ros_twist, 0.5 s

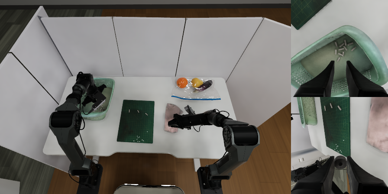R 255 -119 120, 9 80 -60, -8 -59 -80, 21. L 381 313 151, 7 0 -100, -77 63 -5, 19. Camera -131 -2 993, 54 3 -84, 3 -100 -2

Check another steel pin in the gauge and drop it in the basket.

right_twist: {linear: {x: 0.000, y: 0.000, z: 0.000}, angular: {x: 0.00, y: 0.00, z: 0.00}}
right_gripper: {position: 0.000}
left_twist: {linear: {x: 0.055, y: -0.184, z: -0.073}, angular: {x: -0.01, y: 0.06, z: -0.09}}
left_gripper: {position: 0.020}
